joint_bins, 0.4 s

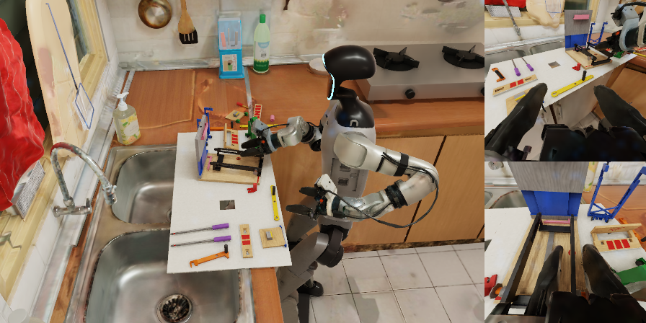R joints -20 -12 25 -38 64 63 -76, 311 -47 57, 89 3 -45, 3 -100 0, 29. L joints 77 21 12 -44 -26 -19 -33, 123 175 79, 91 -34 -24, -35 -94 -2, 72. Camera 143 1033 919, 12 -76 -64, -99 -16 0

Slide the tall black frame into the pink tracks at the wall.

128 134 125 131 119 132 136 98 128 128 128 128 128 128 128 253
